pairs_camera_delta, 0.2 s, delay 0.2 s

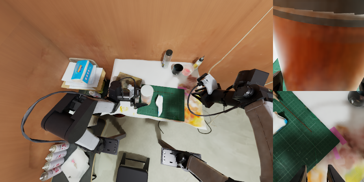R 305 11 490, -30 -11 95, 79 -59 18, 25. L 54 39 573, 100 5 7, -1 91 -42, 86. Camera 643, -7 -36 -93

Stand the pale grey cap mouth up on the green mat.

R: position x=+0 y=+0 z=+0 grip=+1 | L: position x=+0 y=-6 z=-6 rotation rx=+2.2 ry=+0.9 rz=-0.9 grip=+1
